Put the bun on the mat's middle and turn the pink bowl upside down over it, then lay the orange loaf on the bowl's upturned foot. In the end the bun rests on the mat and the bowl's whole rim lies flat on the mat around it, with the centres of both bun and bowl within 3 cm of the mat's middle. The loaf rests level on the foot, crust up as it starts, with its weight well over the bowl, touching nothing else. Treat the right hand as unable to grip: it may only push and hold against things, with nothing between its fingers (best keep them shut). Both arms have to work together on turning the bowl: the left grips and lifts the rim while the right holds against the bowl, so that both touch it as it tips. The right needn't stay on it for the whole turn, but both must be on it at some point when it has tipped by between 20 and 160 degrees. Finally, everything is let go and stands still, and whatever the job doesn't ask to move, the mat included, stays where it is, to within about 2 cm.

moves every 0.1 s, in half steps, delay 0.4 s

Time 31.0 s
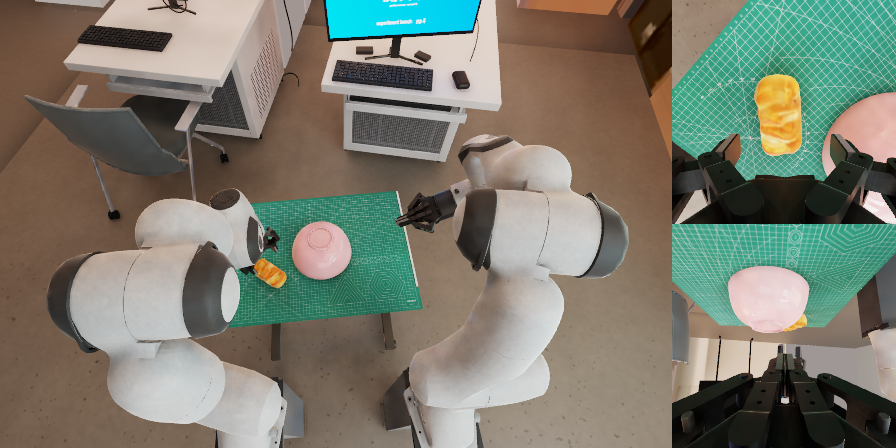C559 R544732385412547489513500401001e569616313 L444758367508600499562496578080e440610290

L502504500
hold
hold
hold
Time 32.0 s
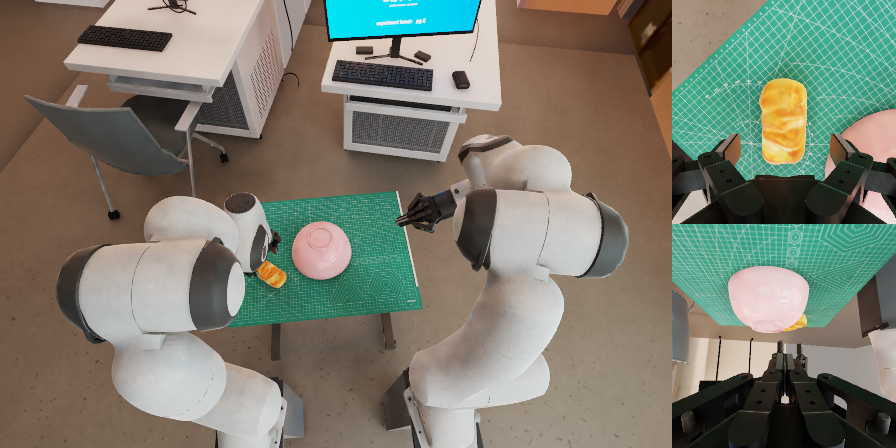C559 R544732385412547489513500401001e569616313 L444761366500600499557501582080e442611294

L501526504
L500520502
L502516502
L502512502
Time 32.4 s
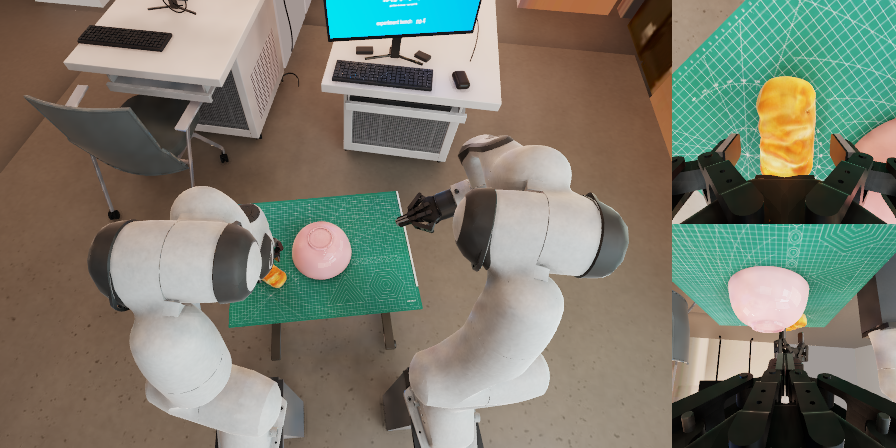C559 R544732385412547489513500401001e569616313 L444772365500600499558501582080e445615304

L502516502
L500516502
L500516502
L502510502
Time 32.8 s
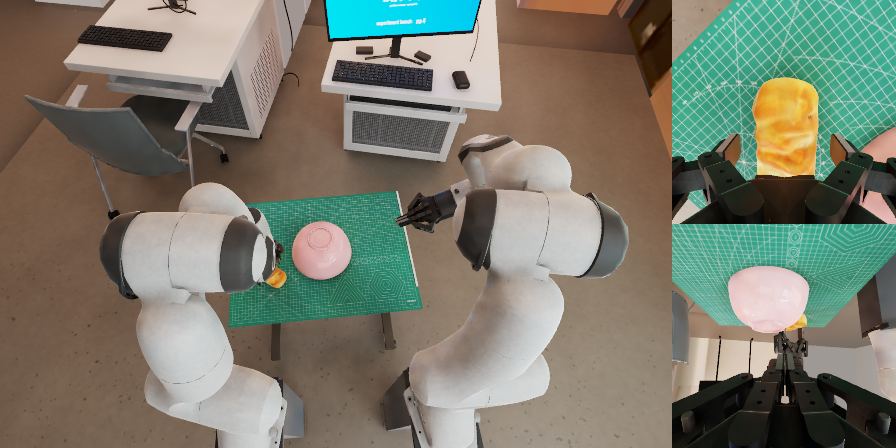C559 R544732385412547489513500401001e569616313 L444775365500600499558501582080e446617308

L502506502502500498460
L502504502502500498460
L498504500500500500460
L500504500500500500460
